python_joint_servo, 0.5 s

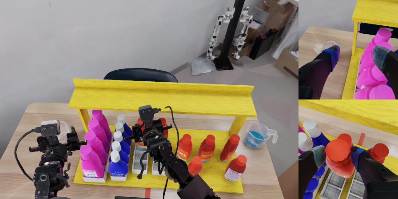R joints 30 7 -42 95 17 -24 -44, 404 25 243, 80 30 -51, 36 -93 1, 34. L joints 9 -25 -21 128 -26 9 44, 322 280 312, 93 18 -31, 19 -98 1, 47. Camera -79 -25 940, 65 4 -76, 5 -100 0
right.servo_j([0.519, 0.130, -0.732, 1.657, 0.289, -0.414, -0.766])
right.gripper.move(0.034)
left.servo_j([0.163, -0.433, -0.365, 2.226, -0.461, 0.166, 0.774])
left.gripper.move(0.047)

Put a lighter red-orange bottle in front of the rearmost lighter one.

right.servo_j([0.509, 0.114, -0.752, 1.570, 0.313, -0.406, -0.640])
right.gripper.move(0.000)
